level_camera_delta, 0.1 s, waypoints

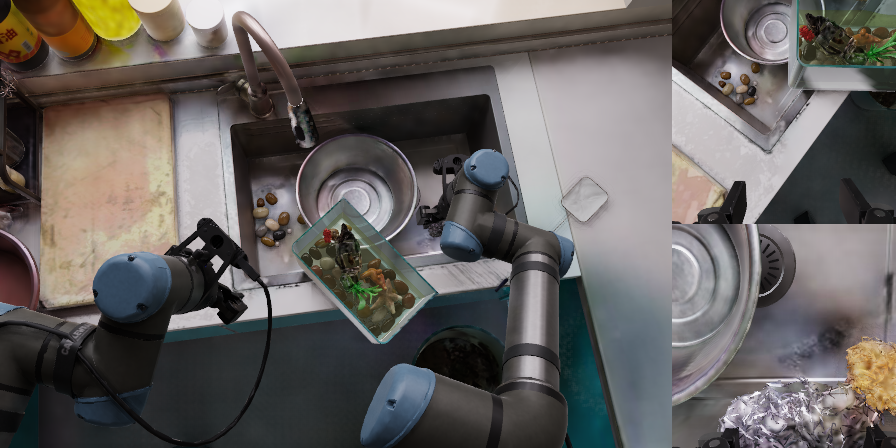R 238 1262 329, -8 100 -4, 99 9 10, 71. L -182 922 141, 16 97 16, 72 0 -70, 68. Camera 1216, 0 97 25, 100 0 0

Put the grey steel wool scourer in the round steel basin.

R430510560507510513459 L500500500501500500499
